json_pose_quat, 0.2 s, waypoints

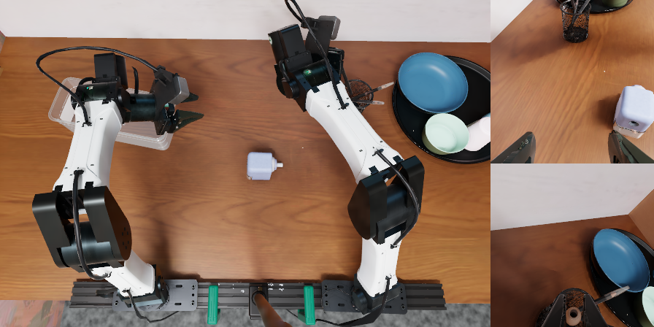R 523 -166 252, 66 -64 -41, -47 -77 44, 9. L 395 151 227, 26 -86 -44, -96 -28 -1, 43. Camera 32 43 895, 33 0 -94, 1 -100 1
{"right": {"position": [0.523, -0.166, 0.252], "rotation": [0.324, 0.831, -0.111, 0.438], "gripper": 0.009}, "left": {"position": [0.395, 0.151, 0.227], "rotation": [0.315, 0.679, -0.508, 0.426], "gripper": 0.043}}

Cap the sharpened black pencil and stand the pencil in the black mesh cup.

{"right": {"position": [0.501, -0.190, 0.185], "rotation": [0.343, 0.817, -0.122, 0.448], "gripper": 0.000}, "left": {"position": [0.396, 0.151, 0.223], "rotation": [0.324, 0.679, -0.503, 0.424], "gripper": 0.044}}
